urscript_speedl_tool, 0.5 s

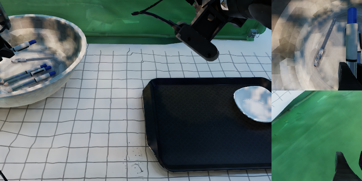R 117 196 420, -21 43 88, -82 -57 9, 26. L -355 416 525, 26 84 47, 54 28 -79, 13. Camera 518, 2 74 67, 100 -3 0

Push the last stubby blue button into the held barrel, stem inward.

speedl(in_tool([0.000, 0.000, 0.000, 0.00, 0.00, 0.00]), a=5) # right
rq_move(187) # right
speedl(in_tool([-0.053, 0.032, 0.096, -0.13, -0.24, -0.07]), a=5) # left
rq_move(255) # left
